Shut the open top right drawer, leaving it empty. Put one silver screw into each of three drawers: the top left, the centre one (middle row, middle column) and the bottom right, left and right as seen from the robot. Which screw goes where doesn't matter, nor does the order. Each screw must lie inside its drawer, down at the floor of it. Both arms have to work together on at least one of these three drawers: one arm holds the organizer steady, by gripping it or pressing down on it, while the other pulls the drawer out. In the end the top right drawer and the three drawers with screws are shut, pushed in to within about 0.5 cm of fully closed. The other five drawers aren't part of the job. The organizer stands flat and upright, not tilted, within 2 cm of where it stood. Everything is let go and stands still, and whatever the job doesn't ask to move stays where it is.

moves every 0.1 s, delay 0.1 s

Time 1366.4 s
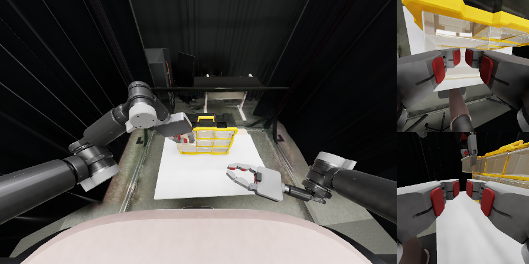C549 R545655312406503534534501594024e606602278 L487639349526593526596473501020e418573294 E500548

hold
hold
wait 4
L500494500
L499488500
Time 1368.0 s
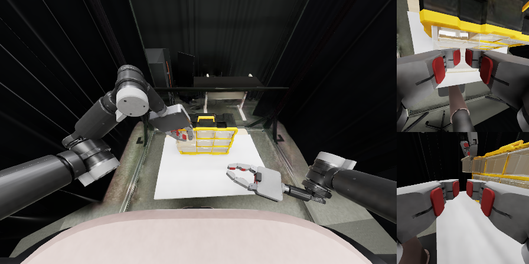C549 R545655312406503534534501594024e606602278 L486628349527593526596472501020e419567295 E500548

L500485498
L500490499
L499494495
L499496489
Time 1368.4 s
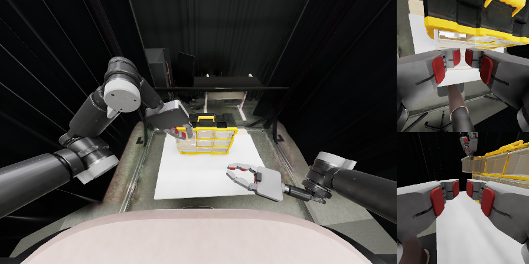C549 R545655312406503534534501594024e606602278 L486623348528592527596470500020e418566296 E500548

L499496487
L500496486500501499500
L500497491
L499499492
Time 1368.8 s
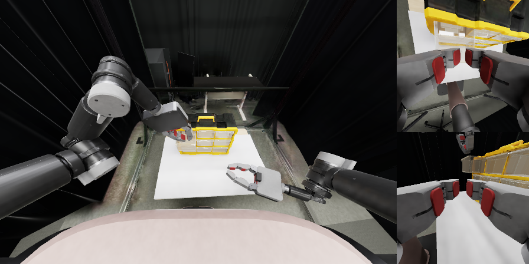C549 R545655312406503534534501594024e606602278 L486621343529592526595470500020e418567296 E500548

L499500489
L500500489
L500500490
L500500491
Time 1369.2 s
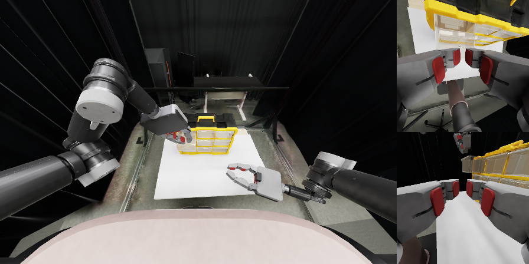C549 R545655312406503534534501594024e606602278 L486621338530592526595469500020e418569295 E500548

L500500492
L500500492
L500500494
L500501495
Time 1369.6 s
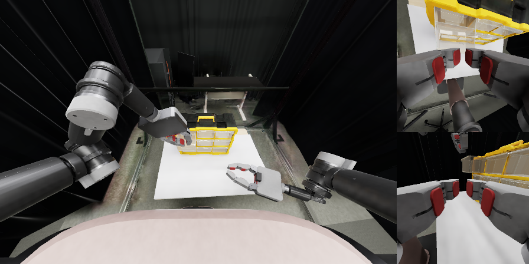C549 R545655312406503534534501594024e606602278 L486621335530592526595469500020e418571295 E500548

L500502496501499499500
L500503496
L500504497501499500500
L500503497
